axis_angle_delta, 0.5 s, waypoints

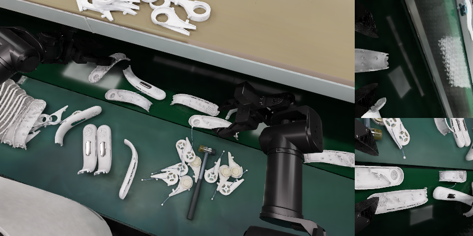R 474 -235 64, 0 64 -77, 100 0 1, 79. L 622 258 73, 66 -38 -64, -50 -87 -1, 85. Camera 146 -204 759, 38 13 -91, 33 -95 0

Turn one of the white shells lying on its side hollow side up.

right position: -0.1 -0.1 0.4; rotation: 0.77 0.64 -0.10 0.3; gripper: 8.5
left position: 0.0 0.0 0.0; rotation: -0.76 -0.64 -0.06 0.5; gripper: 8.5
